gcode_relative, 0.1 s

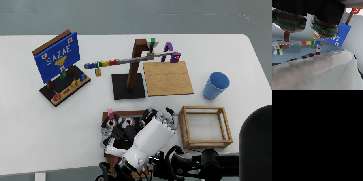R 350 161 127, 95 29 5, -27 93 -26, 13, tips -45 126 182, -48 163 201, -49 123 148, -68 130 137, -88 137 128. L 323 22 207, 84 -42 -36, -1 -66 75, 28, tips 36 111 189, 39 176 200, 43 125 148, 65 130 140, 85 134 133. Camera 21 201 850, 50 -15 -86, -7 -99 13

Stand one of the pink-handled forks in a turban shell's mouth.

T1 G91 G1 X-0.2 Y0.4 Z-2.5 A0.1 B0.1 C-0.1 S0.0
T2 G91 G1 X0.0 Y0.0 Z0.0 A0.0 B0.0 C0.0 S26.4
